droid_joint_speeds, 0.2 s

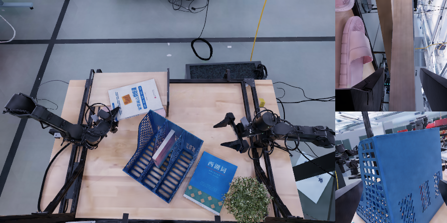R joints -5 3 0 8 -18 13, -35 -219 217, -23 97 9, 95 24 -19, 80. L joints -16 63 3 39 -76 -109, 106 237 157, 86 -50 -8, 6 -5 100, 36. Camera -310 -36 1041, 42 4 -91, 2 -100 -3

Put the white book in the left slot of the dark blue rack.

[0.00, 0.00, 0.00, 0.00, 0.00, 0.00, 0.00, 0.07, -0.03, 0.01, -0.12, 0.01, -0.04, 0.55]
